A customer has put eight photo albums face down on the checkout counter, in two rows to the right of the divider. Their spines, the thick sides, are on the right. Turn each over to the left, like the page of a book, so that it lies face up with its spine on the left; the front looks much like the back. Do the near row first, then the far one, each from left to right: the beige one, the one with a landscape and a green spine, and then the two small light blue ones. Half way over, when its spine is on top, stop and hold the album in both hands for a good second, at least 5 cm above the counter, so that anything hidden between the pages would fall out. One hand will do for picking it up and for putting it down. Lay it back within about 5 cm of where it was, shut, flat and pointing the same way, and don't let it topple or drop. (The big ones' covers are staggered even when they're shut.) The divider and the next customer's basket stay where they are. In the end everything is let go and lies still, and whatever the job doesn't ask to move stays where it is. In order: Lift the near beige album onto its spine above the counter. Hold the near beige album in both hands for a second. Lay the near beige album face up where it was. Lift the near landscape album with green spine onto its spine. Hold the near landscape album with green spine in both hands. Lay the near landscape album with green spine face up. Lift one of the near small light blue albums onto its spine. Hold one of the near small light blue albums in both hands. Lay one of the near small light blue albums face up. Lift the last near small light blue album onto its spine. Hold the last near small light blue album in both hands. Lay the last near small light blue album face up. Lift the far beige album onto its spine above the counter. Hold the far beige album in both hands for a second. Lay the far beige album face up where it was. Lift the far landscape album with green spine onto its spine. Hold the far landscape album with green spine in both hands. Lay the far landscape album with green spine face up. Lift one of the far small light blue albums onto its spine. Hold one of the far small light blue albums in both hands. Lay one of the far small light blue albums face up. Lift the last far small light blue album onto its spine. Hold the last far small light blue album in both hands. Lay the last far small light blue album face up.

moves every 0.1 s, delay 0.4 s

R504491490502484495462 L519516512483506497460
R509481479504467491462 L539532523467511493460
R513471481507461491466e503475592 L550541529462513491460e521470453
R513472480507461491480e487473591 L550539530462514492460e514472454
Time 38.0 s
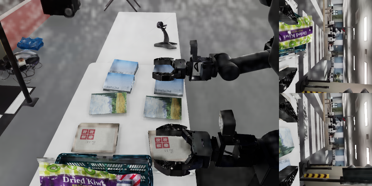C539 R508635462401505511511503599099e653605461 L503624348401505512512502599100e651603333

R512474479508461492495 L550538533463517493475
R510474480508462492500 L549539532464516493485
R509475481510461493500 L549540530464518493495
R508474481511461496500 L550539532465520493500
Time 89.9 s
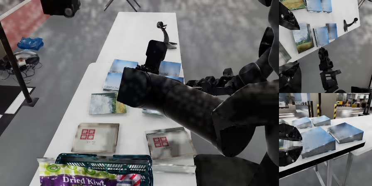C539 R558676478434551555544586474013e654604474 L520622410536560572589499455080e551558302

R505496496500500500525
R510494493500499500525
R511495492500499499519
R509497494500499499507
R507498495499498500500e513493495
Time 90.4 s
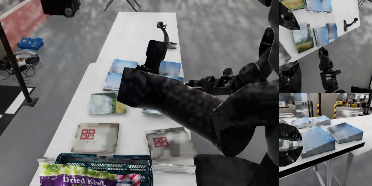C539 R559675478434550556544586474018e654603474 L520622410536560572589499455080e551558302

R508498496e515491495
R510500498500499500500
R507498497500498500500
R507498497500498500500
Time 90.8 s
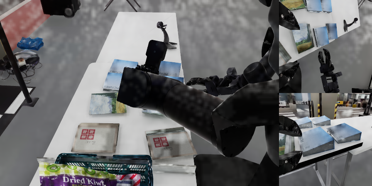C539 R562673476433551554545586475037e657602474 L520622410536560572589499455080e551558302

R505499498
R502500498
hold
hold
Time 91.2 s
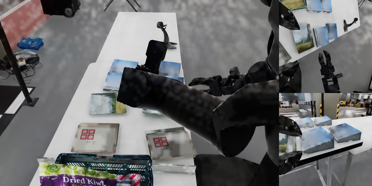C539 R565673475432551553546586477037e661599473 L520622410536560572589499455080e551558302

hold
R487502505500505500486
R475505510500511501486
R477511509500509502489
R488518506500504501500
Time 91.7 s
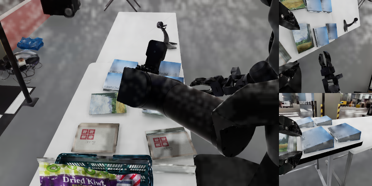C539 R566673475432551552546586477037e660600472 L520622410536560572589499455080e551558302

R497522505
R498522504
R497517505
R496512505
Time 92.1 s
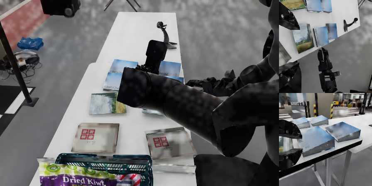C539 R559677477437550559542586472024e655604467 L520622410536560572589499455080e551558302

R493505506
R492503507e490504510
R492501507500500500494e490504512
R492501506500499500494
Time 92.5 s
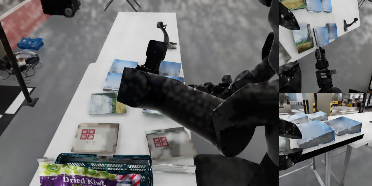C539 R558684479437551559542586472024e653605465 L520622410536560572589499455080e551558302

R496502501500500500477
R499503499500500500480
R501502499500500500488
R502503499500500499493
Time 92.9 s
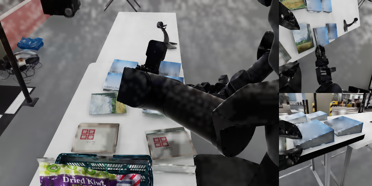C539 R555686482437551559543586472020e650607468 L520622410536560572589499455080e551558302

R502500498499500499493
R502496497499500499493e498500506
R502489495e499500507
R500484493
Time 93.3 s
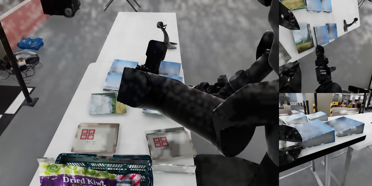C539 R555685482437550559542587473008e650607469 L520622410536560572589499455080e551558302

R499482492
R499480493
R496484497500500501514
R493490501500500501509
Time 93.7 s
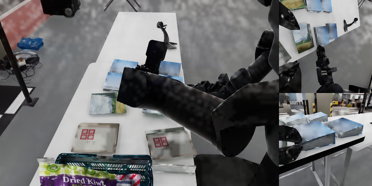C539 R555682481437551559543586472005e649607470 L520622410536560572589499455080e551558302

R495495502500500500507
R497497501e503500496
Re504499494
R502502500
